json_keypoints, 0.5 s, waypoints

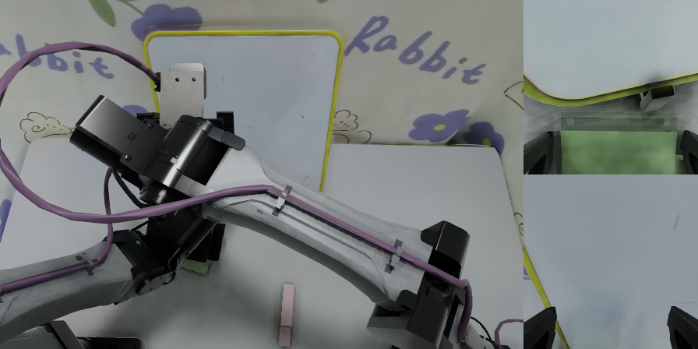R 335 111 249, 76 1 -65, 2 -100 1, 74. L 237 142 21, 50 -9 -86, -19 -98 -1, 86. Camera 53 7 728, 38 1 -92, 2 -100 0
{"right": {"points": [243.1, 109.4, 326.1, 333.6, 157.9, 248.3, 335.9, 64.2, 249.1]}, "left": {"points": [176.0, 152.5, 123.8, 226.5, 90.0, 20.2, 246.5, 193.7, 21.3]}}

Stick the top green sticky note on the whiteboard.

{"right": {"points": [243.1, 109.4, 326.1, 333.6, 158.1, 248.2, 335.9, 64.0, 249.1]}, "left": {"points": [174.3, 153.1, 121.6, 223.4, 90.0, 17.6, 244.2, 193.7, 18.3]}}
